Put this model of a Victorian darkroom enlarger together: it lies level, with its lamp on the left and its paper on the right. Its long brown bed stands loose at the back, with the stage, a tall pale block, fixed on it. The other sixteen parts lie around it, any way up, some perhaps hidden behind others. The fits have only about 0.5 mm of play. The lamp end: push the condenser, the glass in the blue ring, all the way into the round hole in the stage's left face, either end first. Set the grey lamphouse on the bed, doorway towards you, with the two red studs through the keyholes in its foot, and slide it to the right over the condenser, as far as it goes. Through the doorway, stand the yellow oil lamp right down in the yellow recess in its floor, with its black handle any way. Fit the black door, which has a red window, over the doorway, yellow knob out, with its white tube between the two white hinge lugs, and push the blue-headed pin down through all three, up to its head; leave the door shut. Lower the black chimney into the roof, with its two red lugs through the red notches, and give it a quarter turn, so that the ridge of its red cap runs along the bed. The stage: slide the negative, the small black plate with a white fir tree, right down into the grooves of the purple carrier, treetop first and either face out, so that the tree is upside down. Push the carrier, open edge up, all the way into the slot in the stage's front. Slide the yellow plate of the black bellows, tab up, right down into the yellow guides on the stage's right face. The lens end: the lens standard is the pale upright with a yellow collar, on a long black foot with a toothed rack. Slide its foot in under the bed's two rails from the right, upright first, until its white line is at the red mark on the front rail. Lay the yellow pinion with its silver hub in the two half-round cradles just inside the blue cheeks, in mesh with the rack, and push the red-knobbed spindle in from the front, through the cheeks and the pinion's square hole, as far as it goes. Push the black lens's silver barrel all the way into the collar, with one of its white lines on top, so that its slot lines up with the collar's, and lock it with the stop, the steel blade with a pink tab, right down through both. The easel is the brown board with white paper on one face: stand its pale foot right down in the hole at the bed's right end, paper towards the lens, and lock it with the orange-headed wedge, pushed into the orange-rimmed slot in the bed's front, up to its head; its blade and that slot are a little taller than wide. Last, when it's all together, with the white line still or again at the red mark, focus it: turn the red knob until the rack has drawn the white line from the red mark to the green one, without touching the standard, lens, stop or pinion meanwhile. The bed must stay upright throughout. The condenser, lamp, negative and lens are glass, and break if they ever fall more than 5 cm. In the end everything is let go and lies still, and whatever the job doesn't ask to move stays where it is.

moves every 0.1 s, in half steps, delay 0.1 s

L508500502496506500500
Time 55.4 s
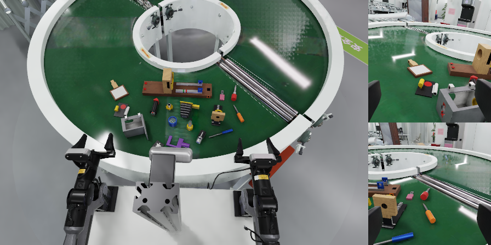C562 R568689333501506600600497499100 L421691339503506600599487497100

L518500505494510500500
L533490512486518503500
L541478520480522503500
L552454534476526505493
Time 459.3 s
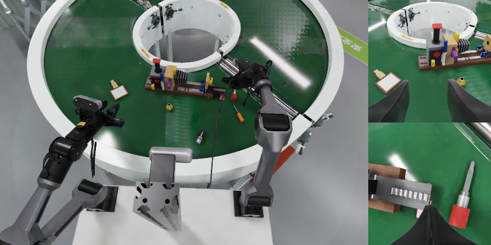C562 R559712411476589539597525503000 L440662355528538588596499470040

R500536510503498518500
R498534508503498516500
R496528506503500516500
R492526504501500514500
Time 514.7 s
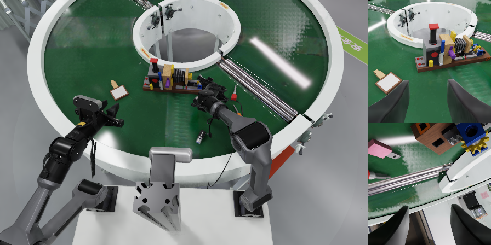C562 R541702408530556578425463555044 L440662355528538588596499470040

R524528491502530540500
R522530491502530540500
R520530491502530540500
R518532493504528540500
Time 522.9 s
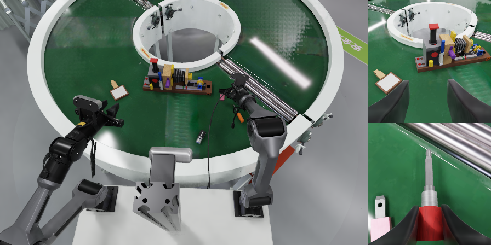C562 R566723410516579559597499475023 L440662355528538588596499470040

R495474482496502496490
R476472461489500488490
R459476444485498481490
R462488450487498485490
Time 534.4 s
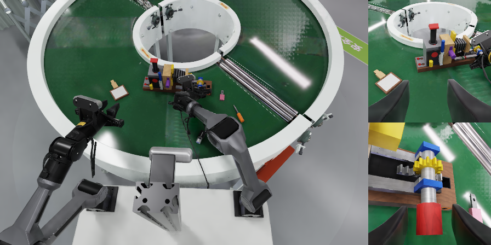C562 R522718409540563567588453491046 L440662355528538588596499470040

R485446443494498506500 L506508498496502500500
R499442440488492511500 L512516493492502498500
R510452451488490511500 L514518491490502498500
R520454457491488512500 L524528499482504497500
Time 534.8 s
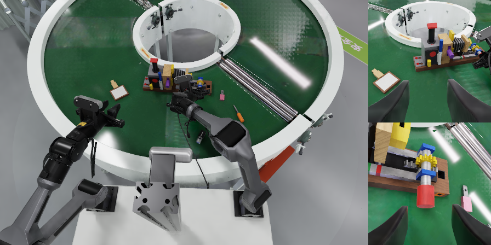C562 R519708400535565567590457494046 L441662355529538588595497470040

R528458457491484516500 L534536504478506497500
R534458458493484516500 L540536508476506497500
R534458458495484518500 L553538510472506497500
R532462458497482520500 L561542513470508501500
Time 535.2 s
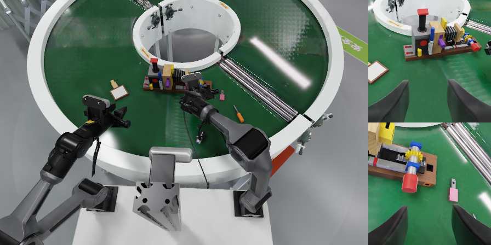C562 R525697392525569567594465501046 L447668355533548582594492467040

R528466459497482520500 L563544513470508501500
R526470459499482520500 L564544509472508503500
R522472459501482520500 L568546505472508505500
R522472459503482520500 L570548505470506507500
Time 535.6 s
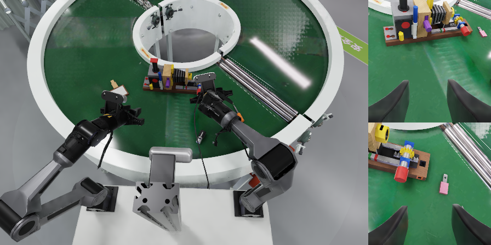C562 R532687383513571569597475507046 L459676358536561570592486464040

R505488478503486516500 L544528500480504507500
R503488480505486516500 L542530496482504507500
R505484474509484520500 L550534494482504509500
R512474465511482521500 L562542493480504511500
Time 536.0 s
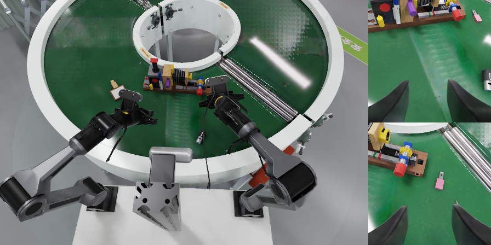C562 R538681376504569572598482511046 L469682359537570561591484463040

R499484484509484518500 L538528492486502509500
R495482486511486518500 L536528490486502511500
R499478482517486519500 L543532486484504511500
R505470472521484521500 L555540483483504513500
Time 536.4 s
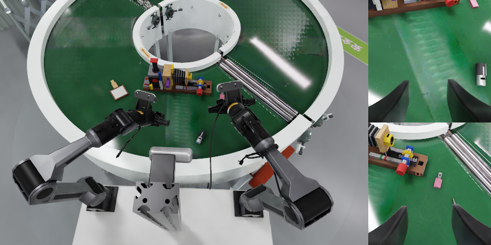C562 R544675368496564577598488515046 L479689359536577553591484462040

R494480490515486517500 L533526484488502511500
R492476494519488515500 L531526482491502512500
R496470492523490517500 L537528480491502514500
R503460484527492519500 L547536476487504517500
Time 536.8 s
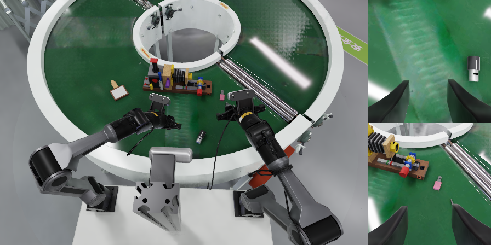C562 R549670360489556582598492519046 L489696357534582546591485461040

R501458486527492519500 L549540474487502517500
R498460490525494517500 L547540472489502519500
R496462494525496515500 L545538470489502519500
R492468502519498513500 L543536468491502518500
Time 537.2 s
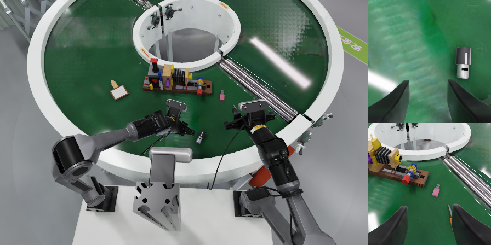C562 R553665351485545588598494520046 L501705354529588538591488459040

R490474510515498513500 L539532468493502518500
R487478517511498512500 L533528468495502518500
R485488525506496510500 L513510477497500514500
R481492531502496510500 L505502484499500512500
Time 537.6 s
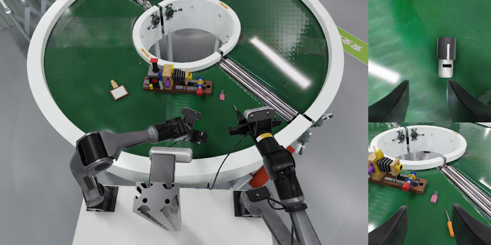C562 R555661346484537591598494519046 L512715349523592532590492457040

R480494535502496510500 L503498488501500512500
R480494537501498512500 L503496486501500512500
R480494539502498510500 L497492486501500512500
R480494539503498512500 L491486488501498512500
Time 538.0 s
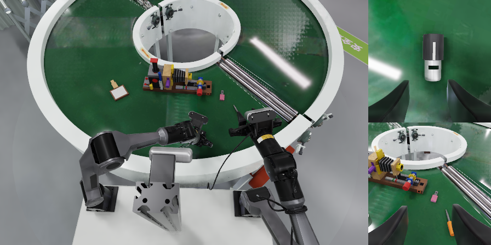C562 R555661346484538591598494520046 L517720348521593530590494456040

R480492537502498510500 L486480493502498510500
R483492529502498508500 L484476495502498508500
R491490520504498506500 L484476499502498508500
R494490510 L484476501502498508500
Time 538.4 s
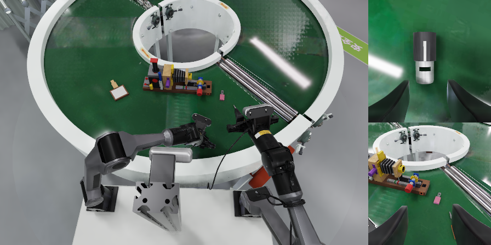C562 R553661349482538591598497520046 L519723347519594529589496455040

R496492504 L484476501502498508500
R500496502 L482472501502498508500
L478468499502498508500
L474466497502498508500
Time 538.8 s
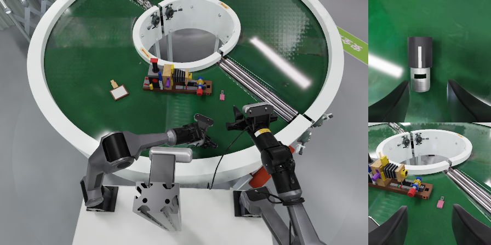C562 R552660350481536591598499521046 L521725348518594529590496456040

L474464495504500508500
L472462495504500508500
L472462495504498506500
L476466497
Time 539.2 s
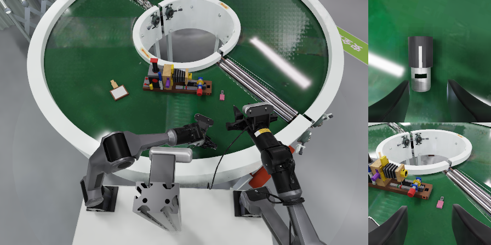C562 R552660350481536591598499521046 L520724348517594529590498456040

L482476497
L486492497
L490502496
L494504498
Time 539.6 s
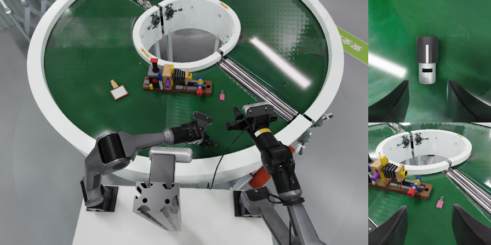C562 R552660350481536591598499521046 L519720348516594531590499456040

L496504500
hold
hold
hold
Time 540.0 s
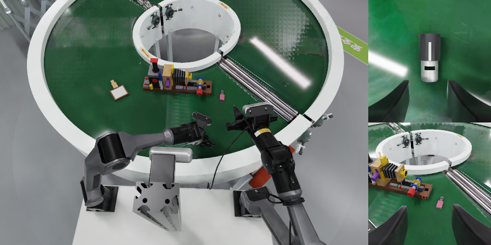C562 R552660350481536591598499521046 L518720347515594531590500456040

hold
L504512506
L506526510
L509540516
L511552518
L509540514
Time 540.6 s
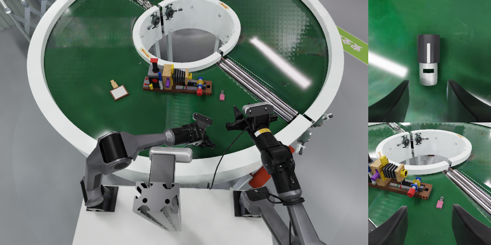C562 R552660350481536591598499521046 L519723348515594531590500456040

L507532512
L507528512
L505522512
L504516508
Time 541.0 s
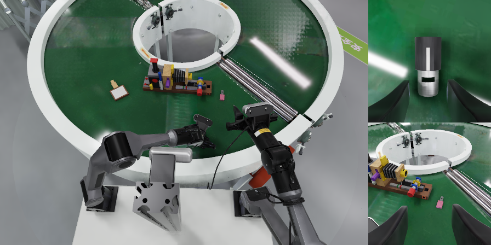C562 R552660350481536591598499521046 L519728349515594531590500456040

L502510506
L502508506
L502506504
L502508504
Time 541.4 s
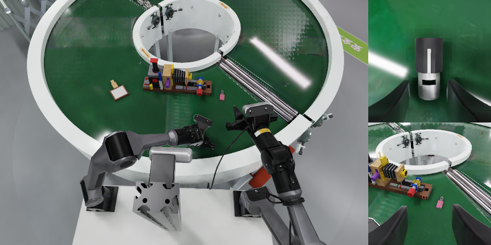C562 R552660350481536591598499521046 L519729350515594531590500456040

L502506504498500500460
L502504502498500500460
L502502502500500500475
L502500500500500500479
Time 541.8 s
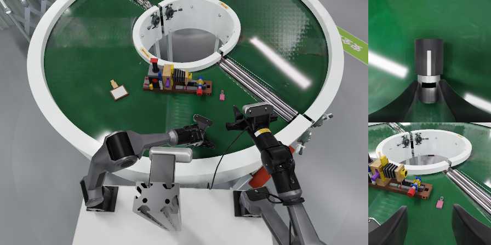C562 R552660350481536591598499521046 L519730350515594531590500456022

L502500500500500500479
L502500500500500500479
L502488500
L502478500
L500468500
L500458498
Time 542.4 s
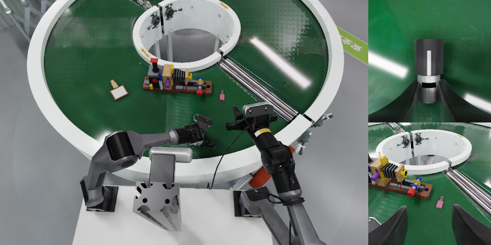C562 R552660350481536591598499521046 L520729350515594531590500456022

L500464498
L500470498
L500478498
L498480498
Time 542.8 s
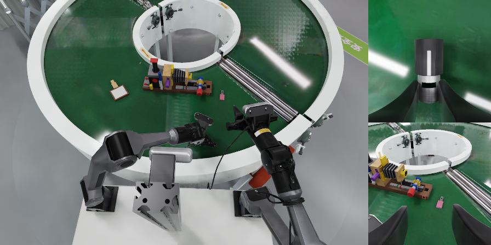C562 R552660350481536591598499521046 L520726350514594530590501456022

L500484498
L500490498
L500496500
hold
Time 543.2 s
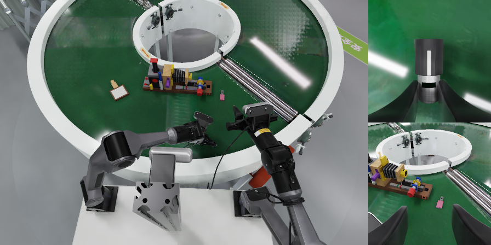C562 R552660350481536591598499521046 L519724350515594531590500456022

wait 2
L498496502500502500490
L496492506502504502490
L494488508504504502490
L494488510504504500490
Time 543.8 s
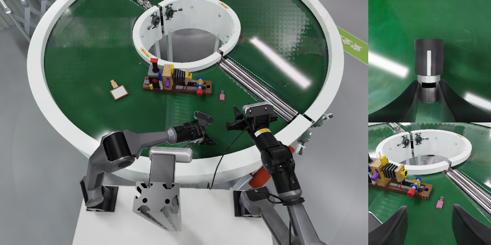C562 R552660350481536591598499521046 L519724350515594531589501455022

L495486512506506500490
L493486514506508502490
L493486516508510502490
L493486520508512504490
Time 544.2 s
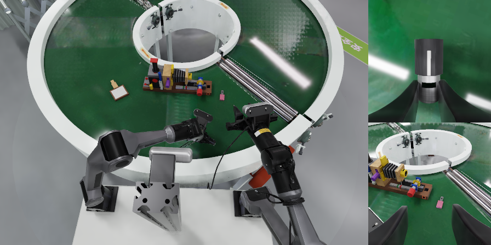C562 R552660350481536591598499521046 L519721352516593532588501453022

L491484522510512504490
L491484524510512504490
L491480526512514501490
L491480528514514501490
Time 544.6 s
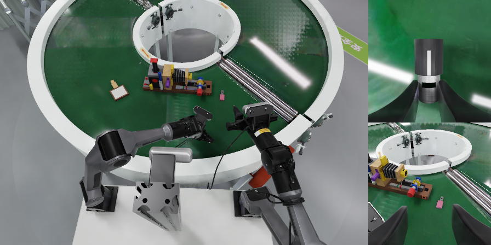C562 R552660350481536591598499521046 L518718355517593534585504448022

L489478529514514501490
L489480529516516503490
L487482529516516503490
L487482531516516503490
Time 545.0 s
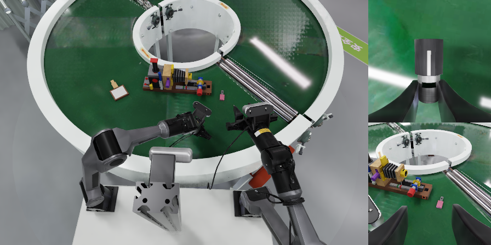C562 R552660350481536591598499521046 L516714359519591538581508442022

R494496504496500504500 L487482531516516503490
R490490506492500508500 L485482531516516503490
R483494513483498515500 L485482531516516503490
R477500517475498521500 L485480531516514503490
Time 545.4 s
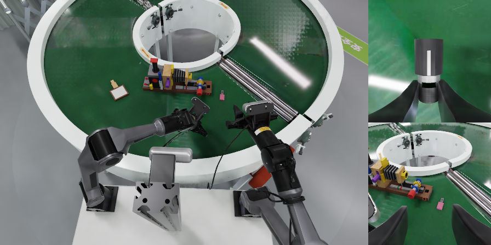C562 R551658351480536591598500521046 L513710363520588543577513437022

R467508522469494527500 L483480531516514503490
R463512526465494530500 L481480531516514503490
R459516528465492532500 L481482531518516503490
R457520530464490534500 L481482531518516503490
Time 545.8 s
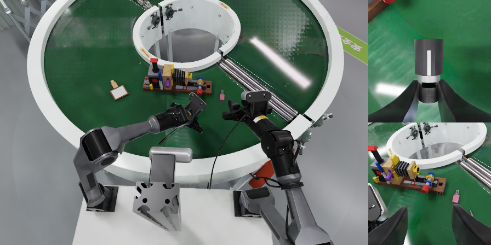C562 R546658356473547584596516522046 L509706367521586547572519434022

R455524530464490534500 L481482529518516503490
R453526528466490536500 L481480529518514503490
R453528526466490536500 L479480529518514505490
R451528524466490538500 L477482529518514505490
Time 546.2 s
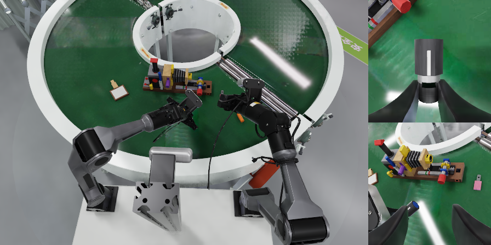C562 R541663363462556573591536520046 L505702371522582552567526431022

R449532522464490538500 L477484527518514505490
R447536519464490540500 L477484527518514505490
R445538513464490540500 L479484525518514503490
R442538509466488542500 L479484525516514503490
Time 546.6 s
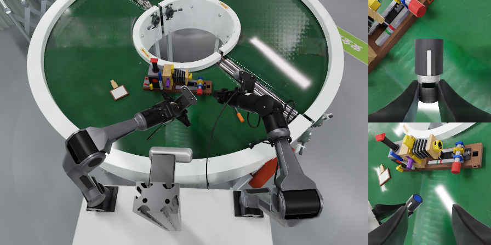C562 R535671371450561561583554513046 L500698375523579557562533429022

R438536503466488542495 L483488523516514503490
R434532499466488544495 L487490521514514505490
R428528493468488546500 L489492519514512505490
R421522490468486548500 L489492519514512503490
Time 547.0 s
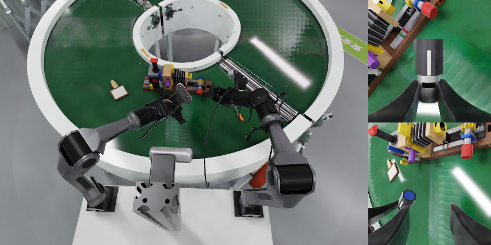C562 R528681376440562550573569502042 L495696377523576560558539428022

R437502479478486539500 L497496514510510502490
R435494475482486539500 L501500514508510502490
R433486471486486541500 L505502512508508500490
R433486471486486541500 L504502510508508500490
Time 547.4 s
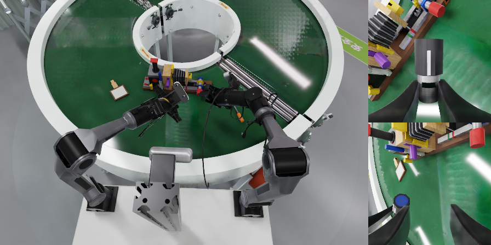C562 R522688380432558545562578493042 L492694379523574563555543428022

R437480471488486539500 L506502510508508500490
R441470471492488536500 L508502510506508500490
R447462471494488534500 L508502510506508500490
R450458468496488532500 L510504510506506500490
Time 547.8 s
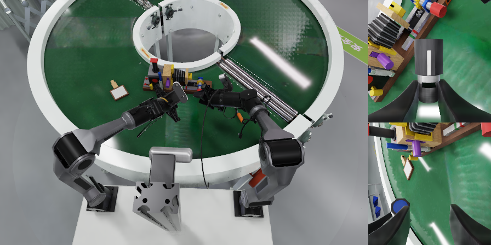C562 R516692382426553542553584487042 L491693380524573564553545428022

R458456466497486530500 L512504507504506498490
R458452466499486528500 L510504508504506498490
R458448468499486528500 L510504508506506498490
R456446468501486528500 L510504508506506498490
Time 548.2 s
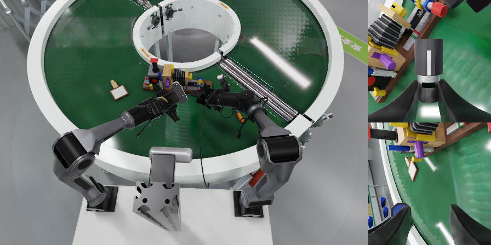C562 R514693384424550542549586485042 L491693380524573564552546428022

R458444468501486528500 L508504508504506498490
R462442466503484526500 L508502506
R466440464503484524500 L506502506
R468438461503484524500 L508504502
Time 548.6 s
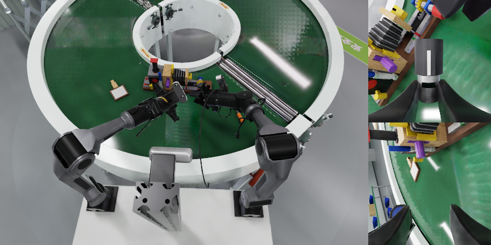C562 R512694384423549542546587484042 L491693381525572565550547428022

R468438461503484524500 L508504502
R468438461503484524500 L508504502
R470442461505484520500 L506504502
R474456463503484516500 L502504500
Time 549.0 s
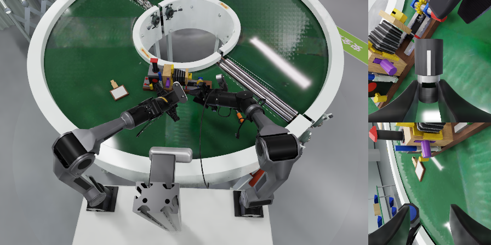C562 R511691384421545542543589485042 L492693381527571565550547427022

R480476469501486512500 L502504500
R485490475496488508500 L500504500
R491498484496492504500 L500504500
R496498492
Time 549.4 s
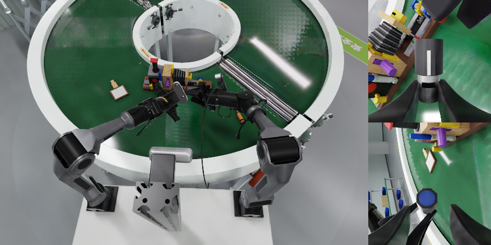C562 R509686381417540539539591488042 L492693381527571565550547427022

hold
hold
hold
hold
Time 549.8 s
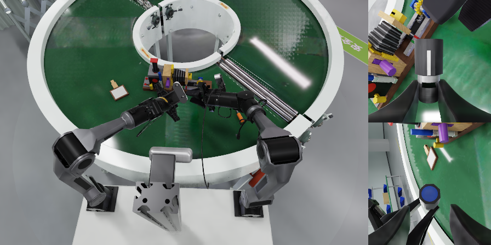C562 R508686380416540537538592488042 L492693381527571565550547427022

hold
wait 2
R488506507502502500500
R477510513
R479510515
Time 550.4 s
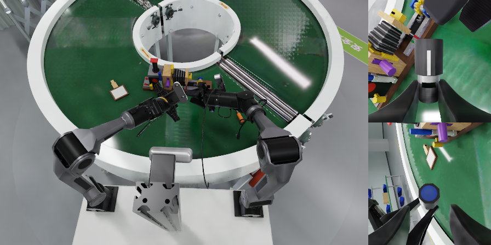C562 R508686380416540537538592488042 L492693381527571565550547427022

R479512517
R481512517
R483512517
R485510515504504498500
